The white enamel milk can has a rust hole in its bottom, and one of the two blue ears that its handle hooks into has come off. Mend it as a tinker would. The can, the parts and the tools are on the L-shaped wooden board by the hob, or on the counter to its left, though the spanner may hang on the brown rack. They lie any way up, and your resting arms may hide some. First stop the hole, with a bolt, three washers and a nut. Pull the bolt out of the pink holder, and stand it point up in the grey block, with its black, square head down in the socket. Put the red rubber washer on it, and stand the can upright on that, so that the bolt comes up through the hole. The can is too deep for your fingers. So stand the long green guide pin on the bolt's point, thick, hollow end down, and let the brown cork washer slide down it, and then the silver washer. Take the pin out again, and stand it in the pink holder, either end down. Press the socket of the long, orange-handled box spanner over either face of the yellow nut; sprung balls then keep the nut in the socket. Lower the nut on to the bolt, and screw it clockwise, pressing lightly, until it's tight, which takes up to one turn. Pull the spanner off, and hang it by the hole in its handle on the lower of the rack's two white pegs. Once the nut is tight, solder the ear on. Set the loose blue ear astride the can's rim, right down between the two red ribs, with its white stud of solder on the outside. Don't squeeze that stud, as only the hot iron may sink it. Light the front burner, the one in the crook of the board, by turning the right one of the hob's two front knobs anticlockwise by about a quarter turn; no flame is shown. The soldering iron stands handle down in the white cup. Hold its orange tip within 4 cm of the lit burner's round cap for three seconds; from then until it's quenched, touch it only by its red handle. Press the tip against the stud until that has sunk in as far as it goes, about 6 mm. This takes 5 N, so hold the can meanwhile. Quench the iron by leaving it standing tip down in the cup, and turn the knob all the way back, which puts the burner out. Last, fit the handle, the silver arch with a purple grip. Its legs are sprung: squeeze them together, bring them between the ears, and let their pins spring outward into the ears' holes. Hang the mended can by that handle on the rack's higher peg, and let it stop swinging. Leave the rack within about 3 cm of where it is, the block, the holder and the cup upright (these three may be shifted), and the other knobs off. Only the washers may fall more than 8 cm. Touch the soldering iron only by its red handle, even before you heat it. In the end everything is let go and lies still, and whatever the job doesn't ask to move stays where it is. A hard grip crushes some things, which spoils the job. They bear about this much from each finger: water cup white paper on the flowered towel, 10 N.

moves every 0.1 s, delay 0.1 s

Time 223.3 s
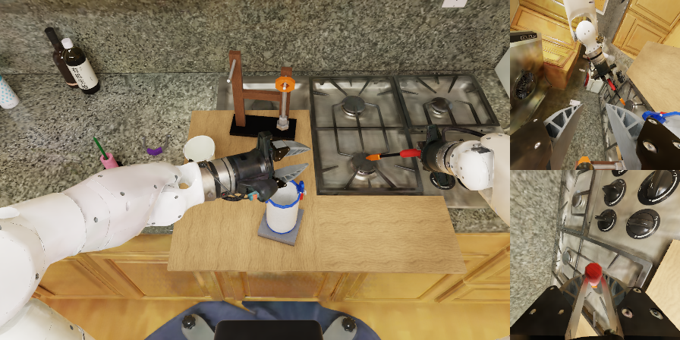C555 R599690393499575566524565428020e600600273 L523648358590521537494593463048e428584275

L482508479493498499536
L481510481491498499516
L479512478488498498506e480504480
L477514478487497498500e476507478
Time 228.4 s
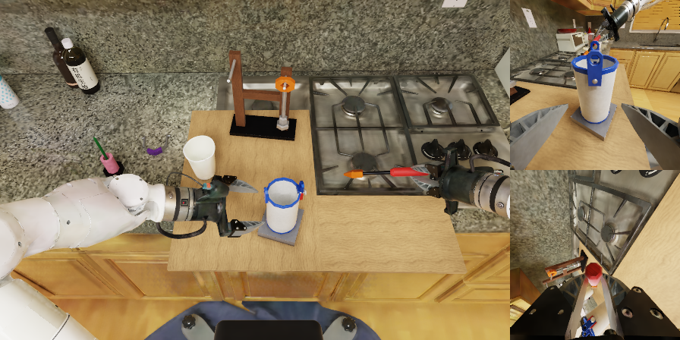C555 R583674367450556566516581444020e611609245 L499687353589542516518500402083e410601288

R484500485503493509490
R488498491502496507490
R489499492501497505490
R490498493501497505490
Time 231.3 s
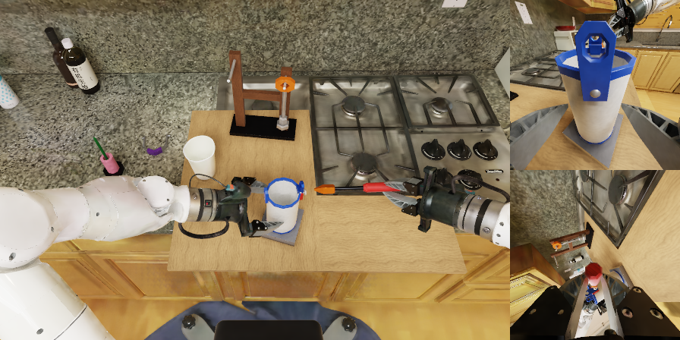C555 R566673357432542561509586450020e615618238 L511693355589542516518499402083e417603297

L507502501
L508503501
L507503501
Re502506498 L504501500500501500460
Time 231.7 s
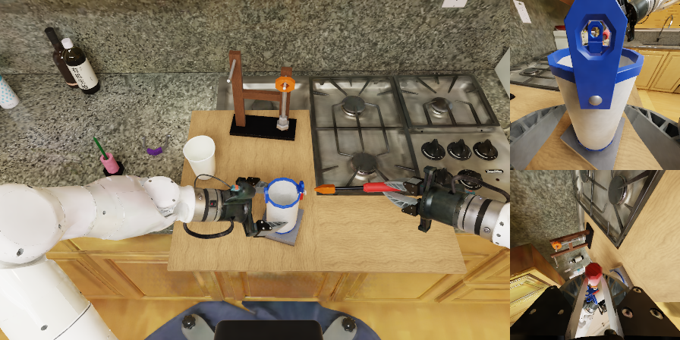C555 R567673357432542561509586450020e615618238 L513694356589542516518499402083e418604298

Re502506498 L502500500500500500460
R499498501 L501500501500500500460
L501500501500500500460
L501499501500500500460
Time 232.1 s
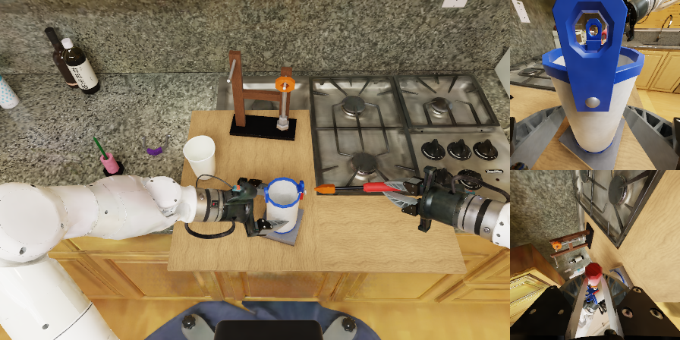C555 R567673357432542561509586450020e615619238 L513694355589542516518499402075e419604299

hold
hold
hold
hold
hold
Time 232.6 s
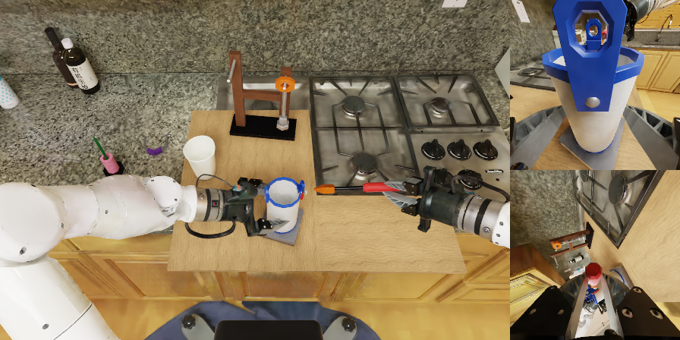C555 R566673357432542561509586450020e615619238 L514694356589542516518499402075e419604299

R497500499
R493501498
R492500498
R494500498
R495500499
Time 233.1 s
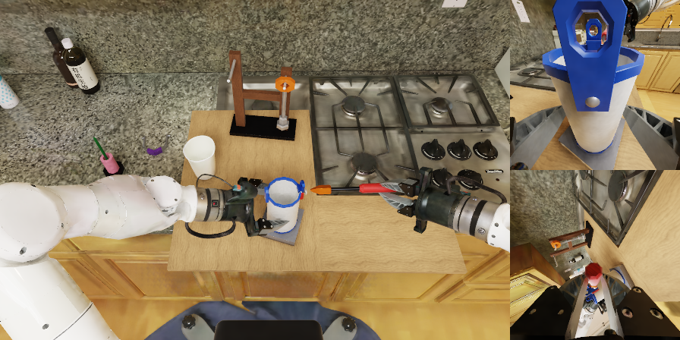C555 R564673356432542561508586450020e615619238 L514694356589542516518499402075e419604299

R495499498
R495499498
R495499499
R495500499
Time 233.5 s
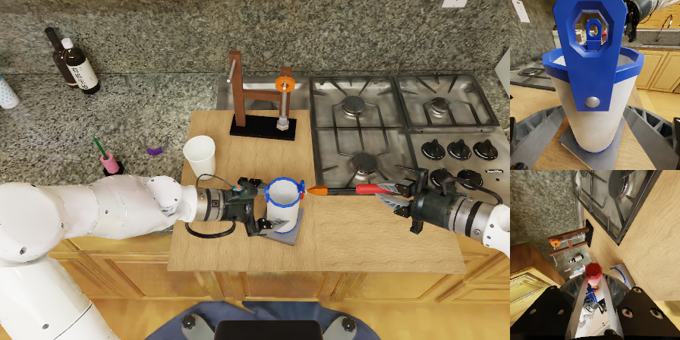C555 R562673356433542561508586450020e615619237 L514694356589542516518499402075e419604299

R494499498
R492499497
R491499497
R493499497
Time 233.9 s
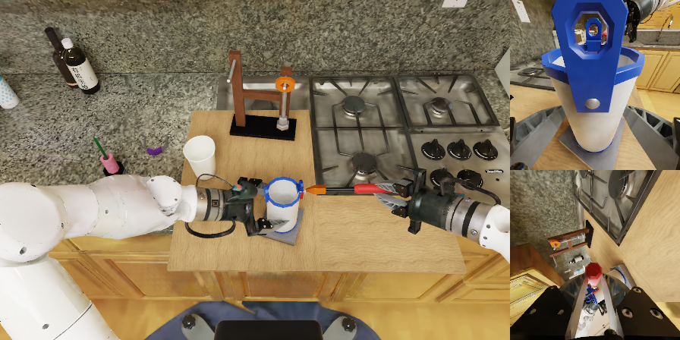C555 R561673356433542561508586450020e615618237 L513694356589542516518499402075e419604299

R495499497
R495499497
R495499497
R496499498
R496499498
R496499498
R497500498
hold
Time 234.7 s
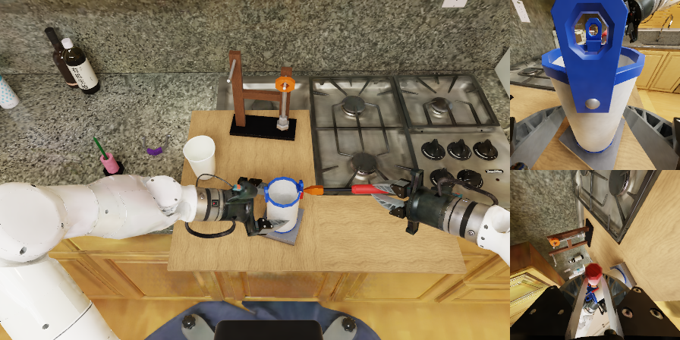C555 R560673356433542561509586450020e615618237 L513694356589542516518499402075e419604299

hold
R510500502
R521499504500498500490
R530499509 L500500499500500500514
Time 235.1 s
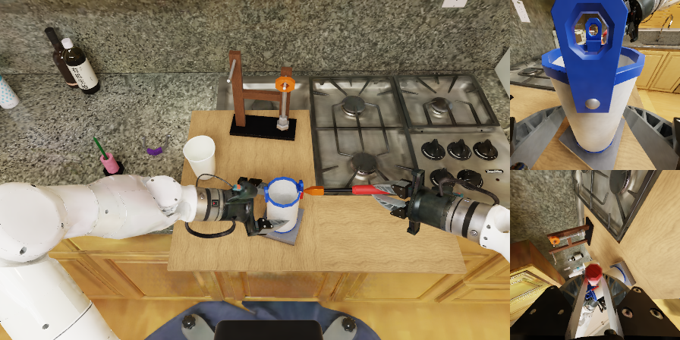C555 R562672355431542559510586451020e615619238 L513694356589542516518499402075e419604298

R531498511500500500490 L500500499500500500510
R514486511500500498490 L491495497500500500509
R499475512501500496490 L480493494
R493475509502499496490e501503502 L479494496
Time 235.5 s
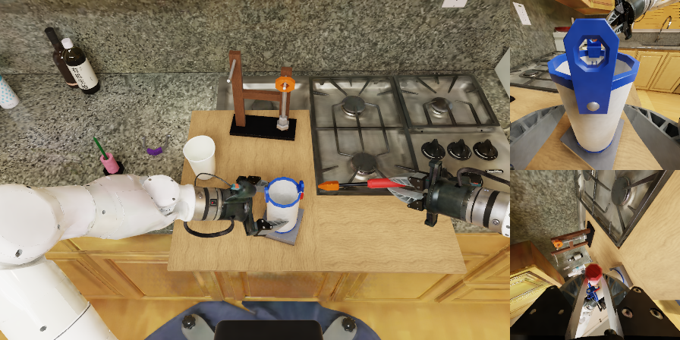C555 R567666359430543558514587452020e616621240 L511691355590541516518500402083e417603296

R493479508501500495490e502504502 L479495496
R488473510502500495490 L478493494
R484468510503499495490 L475493495
R491485507 L484497496
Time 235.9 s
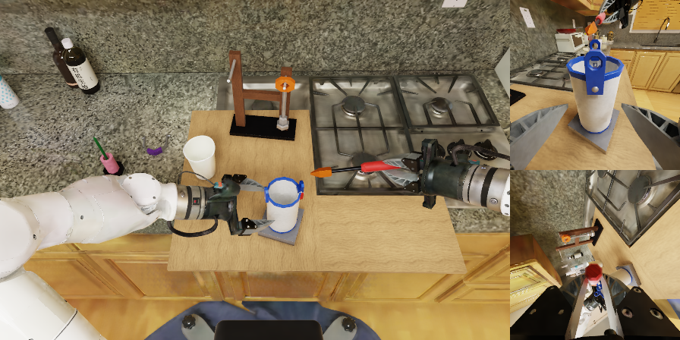C555 R561655361433547557522587455020e616621242 L502687354590542516518500402083e413602291

R489488508501500497490 L493501498
R484485511501499494490 L498503498
R478477512503498493490 L498503498
R489492508500500496490 L498503498
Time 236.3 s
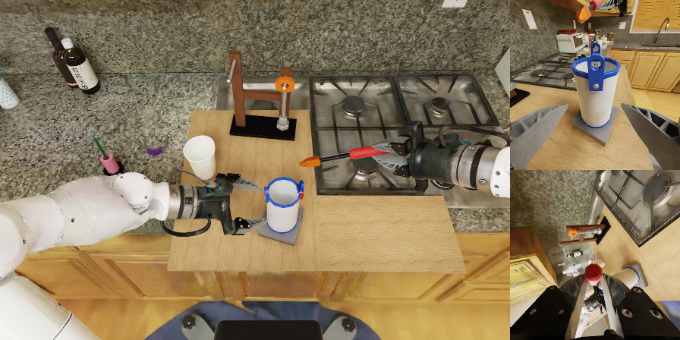C555 R553646364434549557530587460020e616619246 L501687354589542517518500402083e411601289

R488496509500500495490 L498503498
R481490513501500492490 L499502498
R475485514502499491490
R488496510501500493490
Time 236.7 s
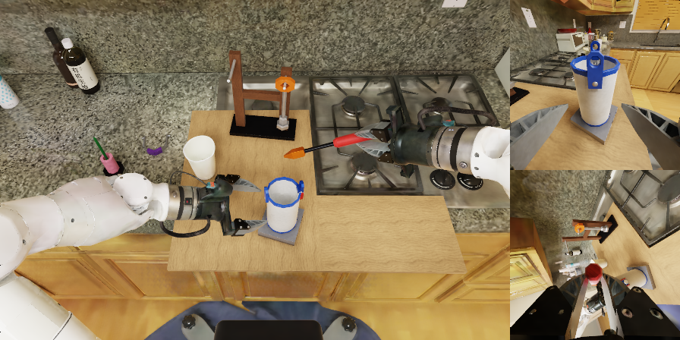C555 R544641367436553556538585463020e612611251 L501687353589542516518500402083e411601289

R487496511501500493490
R479492515503499491490
R471488516504498490490
R486497512501500493490
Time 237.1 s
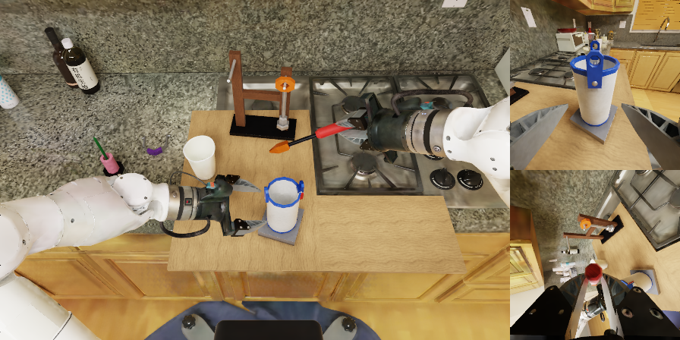C555 R534637371440557556548582468020e605601256 L501688353589542516518499402083e411601289

R484499512502500492490
R477497515503499491490
R468496516504497489490
R483500513502499493490
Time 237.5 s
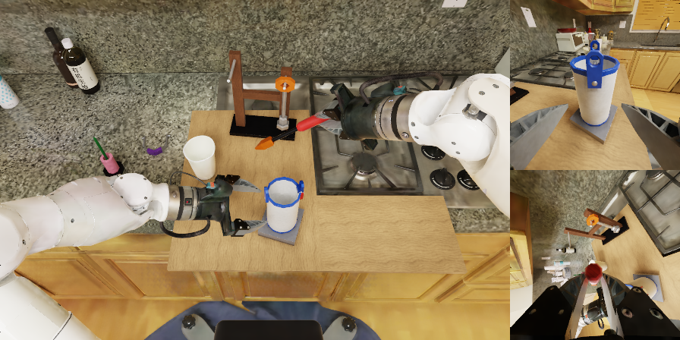C555 R524636375445561556558577473020e597593262 L501688353589542516518499402083e411601289

R482502513503499492490
R476501516504499491490
R468501516504497489490
R482503513503499492490
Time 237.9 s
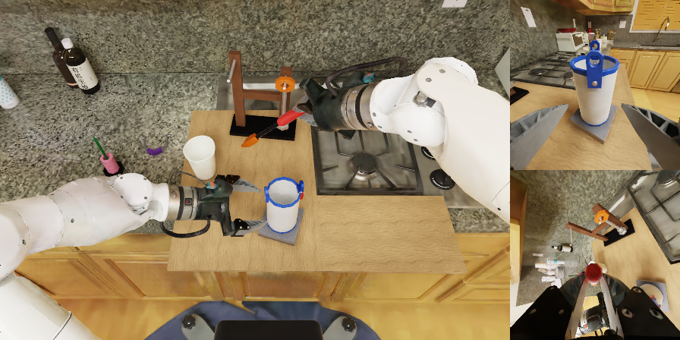C555 R514636379450565557567571478020e587587268 L501688353589542516518499402083e411601289

R481504513503499492490
R475504516504499491490
R467505517504497489490
R481504512503499493490e480497514
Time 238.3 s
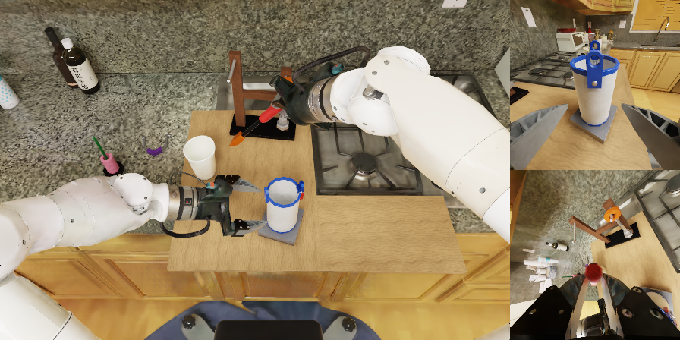C555 R504638384455568558576564484020e577584273 L501688353589542516518499402083e411601289

R481506512503499493490e480498514
R476507516504498491490
R468508517505497489490
R480505512503499493490
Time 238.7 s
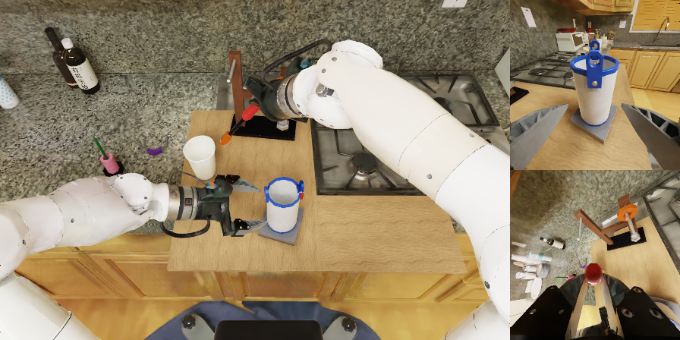C555 R494641388461570559583555490020e567582279 L501688353589542516518499402083e411601289

R480506511503499493490
R476506515504498492490
R471508514504497491490
R479507512503499493490
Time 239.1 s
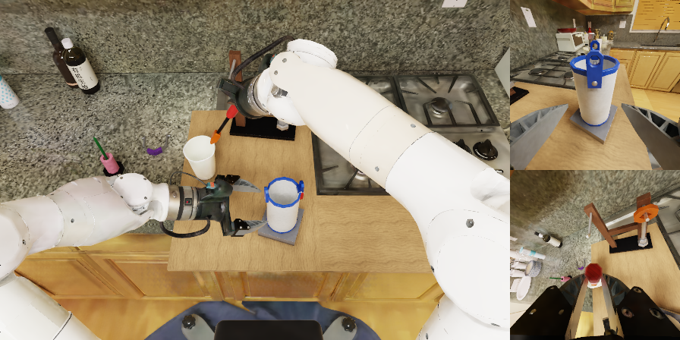C555 R485643392466572561588547495020e556583284 L501688353589542516518499402083e411601289

R482505510503499494490
R485504509503499495490
R487503508502499496490
R490503507502500497490
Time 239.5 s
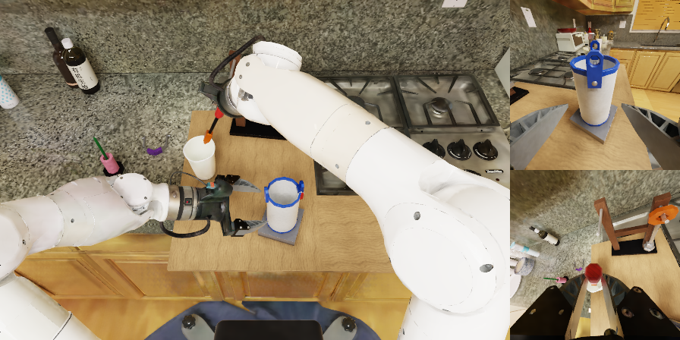C555 R478646395469573561591541498020e548584287 L501688353589542516518499402083e411601289

R493501507502500498490
R494501506502500498490
R495500507
R494500506502500498490
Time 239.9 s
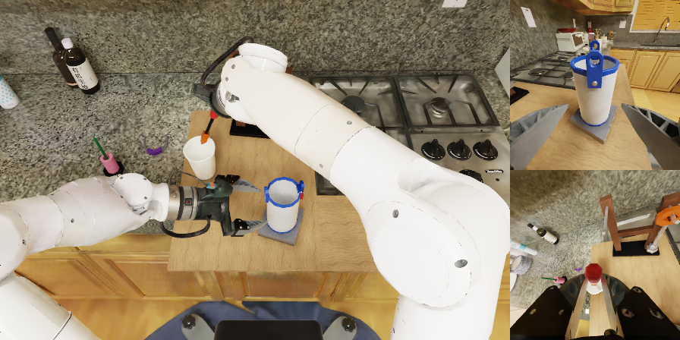C555 R475647396470573562592538499020e545585289 L501688353589542516518499402083e411601289

R495499506502500498490
R495499505
R498499505
R500498504
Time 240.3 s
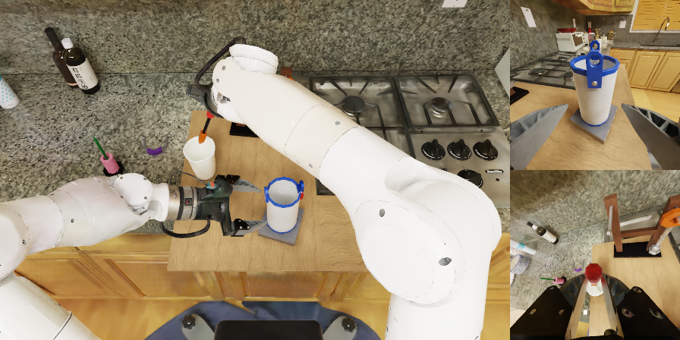C555 R473648397471573562593536500020e543586290 L501688353589542516518499402083e411601289

R501497504
R501497503
R501497503
R501498503
R500499502
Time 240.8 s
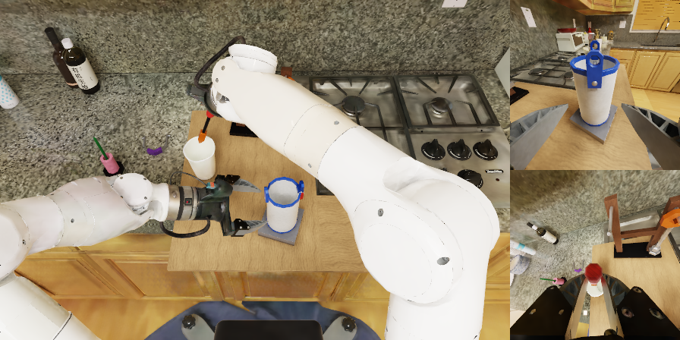C555 R473647397472572563593536500020e543586290 L501688353589542516518499402083e411601289

hold
hold
hold
R497514500499500499490
R494527499
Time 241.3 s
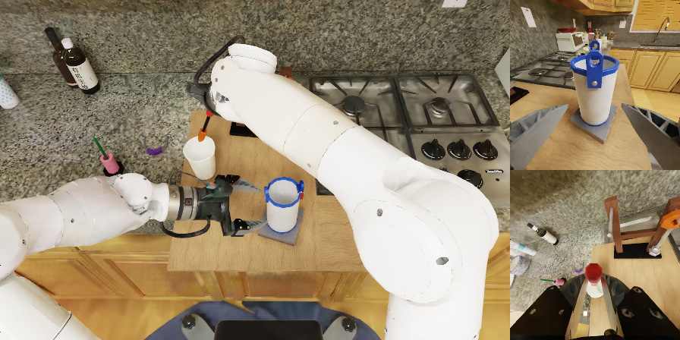C555 R473648398472572563593536500020e542587290 L501688353589542516518499402083e411601289

R492537497
R493538498
R494536498
R494533498
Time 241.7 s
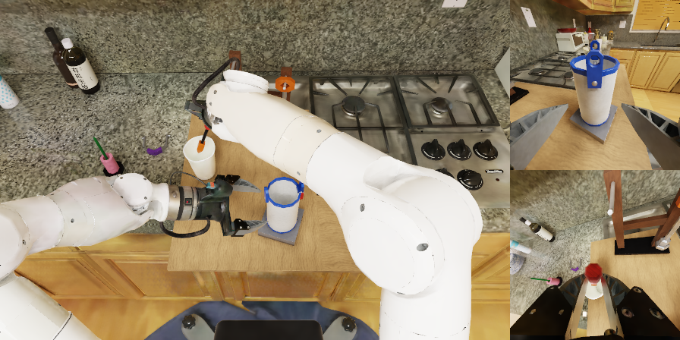C555 R470662397472573563593536500020e540589293 L501688353589542516518499402083e411601289

R496519499
R498512499
R499510500
R499513500
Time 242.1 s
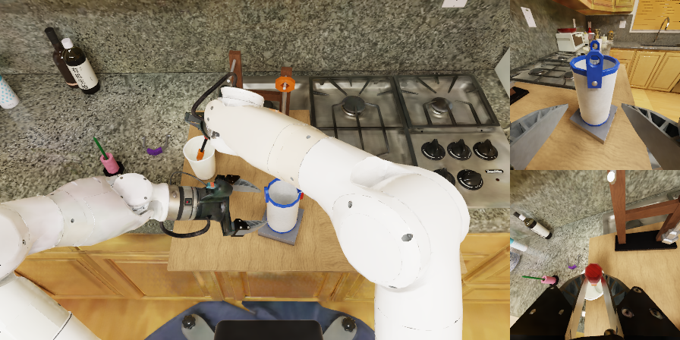C555 R469668397472573563593536500020e538591295 L501688353589542516518499402083e411601289

R499514500
R499513500499499501490
R499513499
R499512500
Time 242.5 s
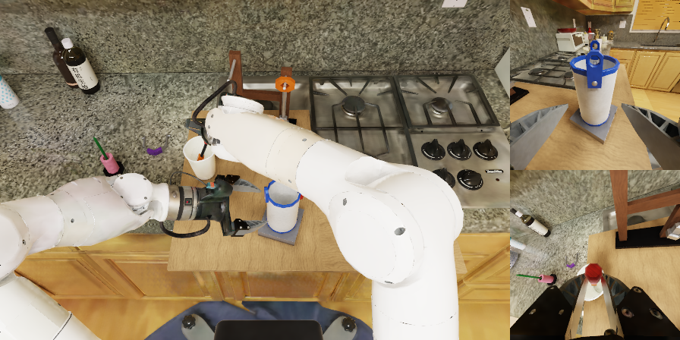C555 R468674397471573562593536500020e538592296 L501688353589542516518499402083e411601289

R499509500
R499509499
R500508500
R500508500
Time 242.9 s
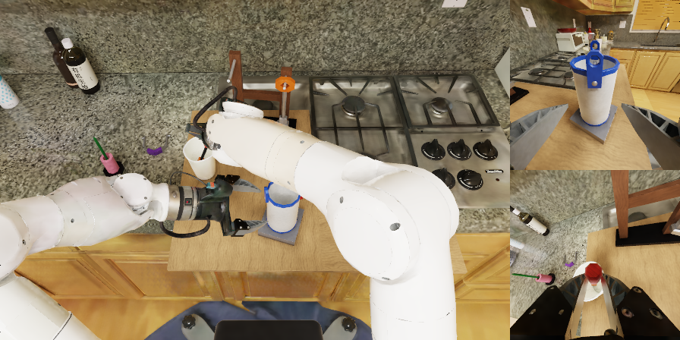C555 R468677397471573562593537500020e538593297 L501688353589542516518499402083e411601289

R499507500
R499506500
R500504500500500501518
R500502500500500501518
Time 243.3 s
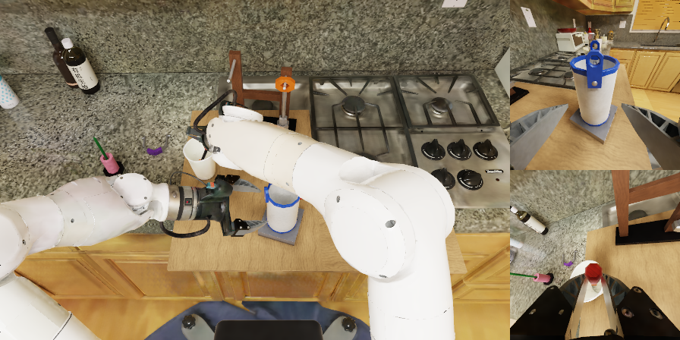C555 R467679397471573562593537500022e537594298 L501688353589542516518499402083e411601289

R501501500500500500515
hold
hold
hold
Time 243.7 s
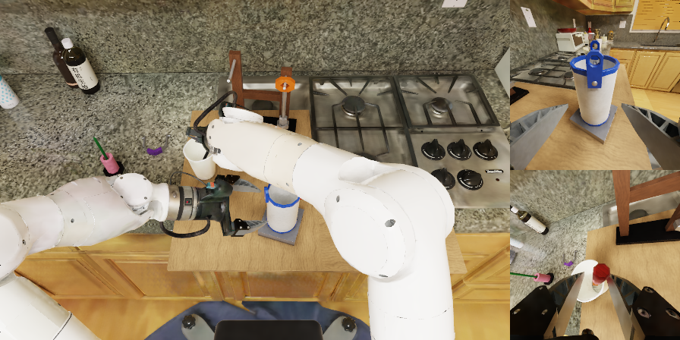C555 R468679397471573562593537500037e538593297 L501688353589542516518499402083e411601289

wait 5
R503487493500500500488
R507475485500500500488
R508464482501500501493
R509463481
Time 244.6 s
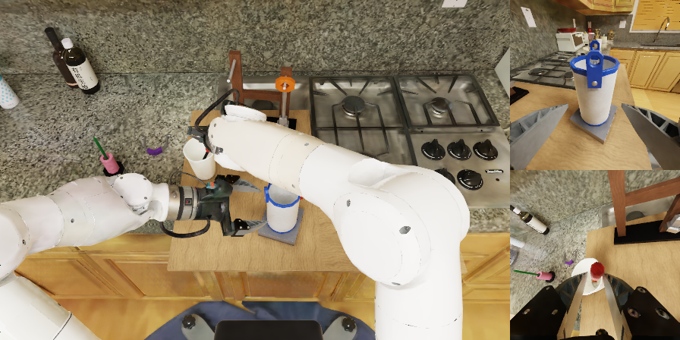C555 R470672392471573562593537500026e540590294 L501688353589542516518499402083e411601289

R505477488
R501490496
hold
hold
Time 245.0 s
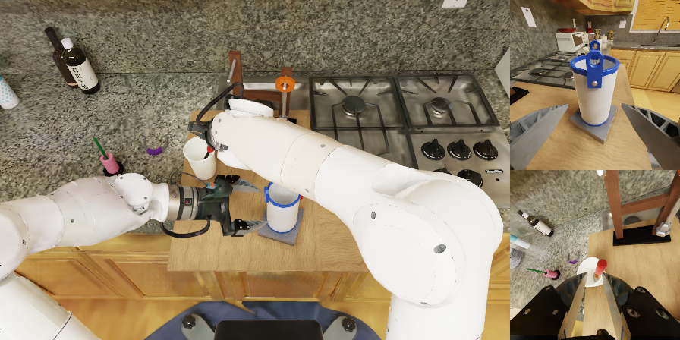C555 R471666390471573562593537500026e543586289 L501688353589542516518499402084e411601289

hold
R507499504499503500500e501501501
R528501517497509502500e506502505
R558504534494517505500e514505510
R590510544491525506500e522509514
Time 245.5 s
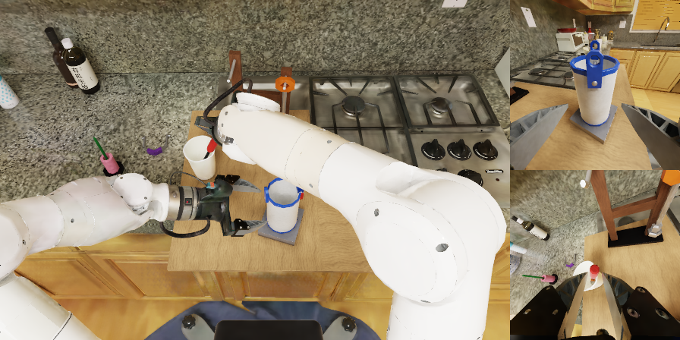C555 R483667396476575562591540487026e546587291 L501688353589542516518499402084e411601289

R614515546489530508500e528512517
R634522541488534510500e532515518
R651529530488537510500e536519518
R658535514488538510500e538521517
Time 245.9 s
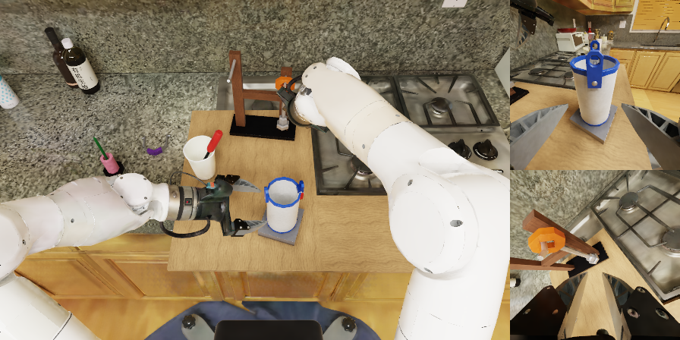C555 R536675412495583556568543441026e558593297 L501688353589542516518499402084e411601289

R660538497488537509500e539524515
R655538481490535508500e539526512
R645535468492533506500e537525508
R630531459492529504500e534525506
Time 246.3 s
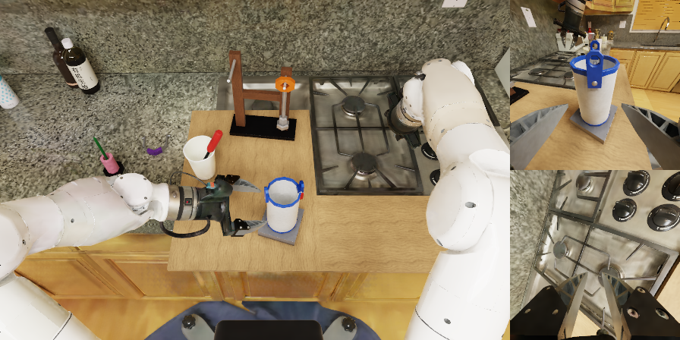C555 R600690405511591541524538411026e572601302 L501688353589542516518499402084e411601289

R609525456493524502500e529523504
R588519459495519501500e524519501
R563513467497513500500e518514500
R537508479498507500500e510509500
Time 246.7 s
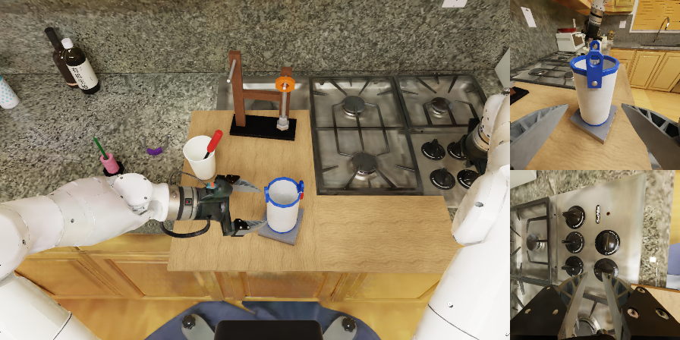C555 R637697388519594530498531405026e581608303 L501688353589542516518499402084e411601289

R513504492e504505501
R503502499
hold
hold
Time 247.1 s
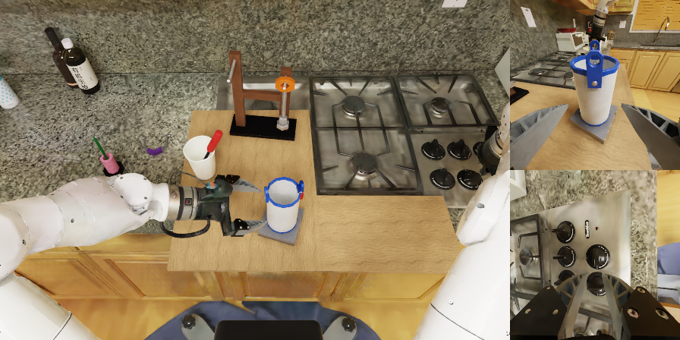C555 R640698386520594529496530405026e583612304 L501688353589542516518499402084e411601289

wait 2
R502512504
R504524508
R505527507
R505521504
R504516505
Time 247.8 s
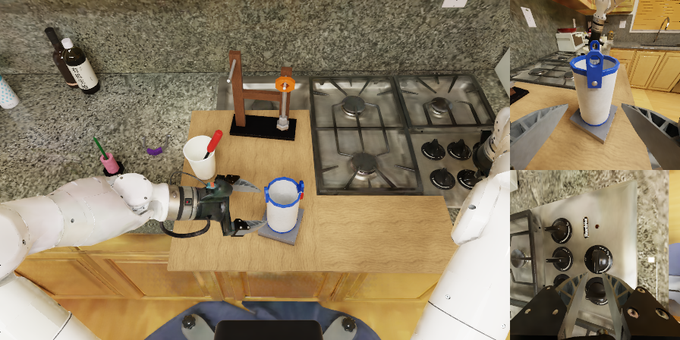C555 R642707389519594528496530405026e585617306 L501688353589542516518499402084e411601289

R503515505
R503515504
R504515503
R502510502
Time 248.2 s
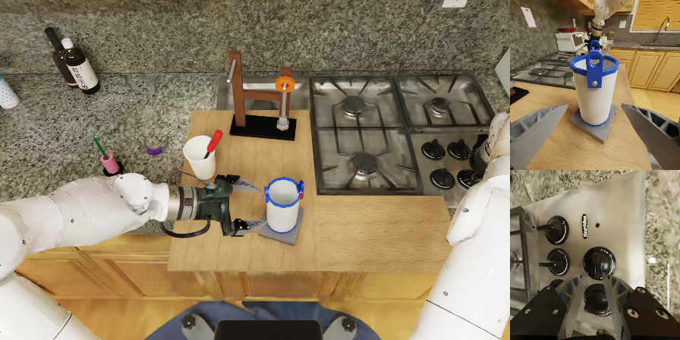C555 R643712391519594528496530405026e586622308 L501688353589542516518499402084e411601289

R501504501500501500494
R500500501500500500494
R500500501500500500487
R500500500500500500488
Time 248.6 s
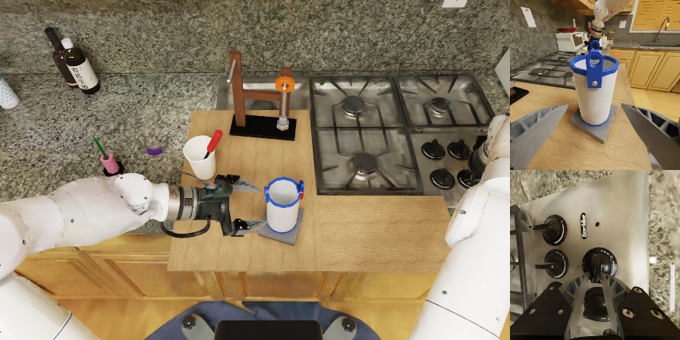C555 R643713391519594528495530405016e586624308 L501688353589542516518499402084e411601289

R500500500500500500491
R500500500500500500493
R500500500500500500495
R500500500500500500495
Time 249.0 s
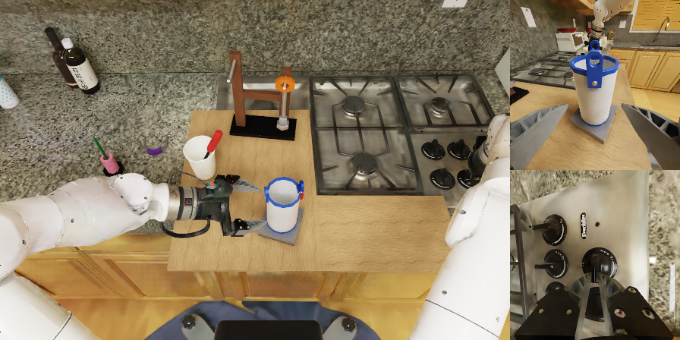C555 R643713391519594528495530405012e586624308 L501688353589542516518499402084e411601289

R501500501501506501504
R501500502503512503500
R501500502504515505500
R501499502504517506500
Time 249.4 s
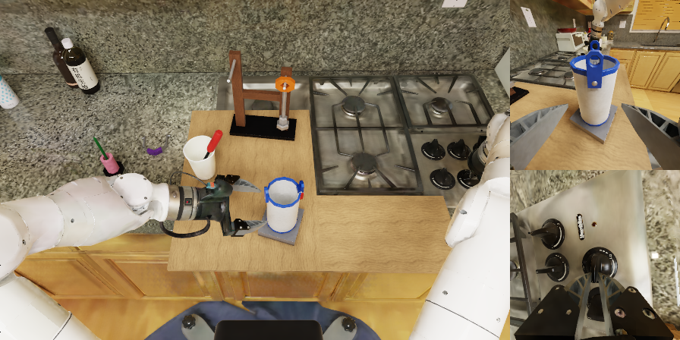C555 R643713392520594528480532407012e586625308 L501688353589542516518499402084e411601289

R501499502503518506500
R502499502503518505500
R502499502504518505500
R502499502504518505500
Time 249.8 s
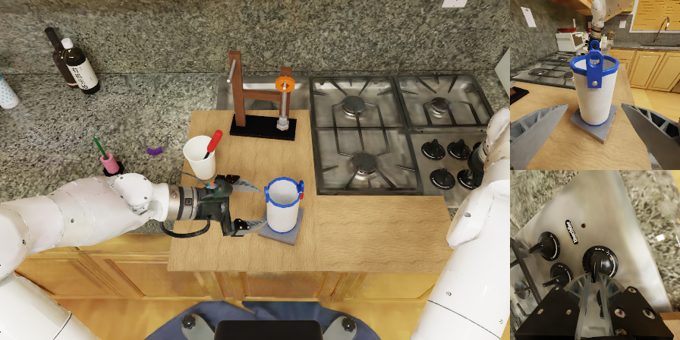C555 R644713393520594528454534418012e587626308 L501688353589542516518499402084e411601289

R502499502504518506500
R502499502504518506500
R503499501504518505500
R503499501504518505500
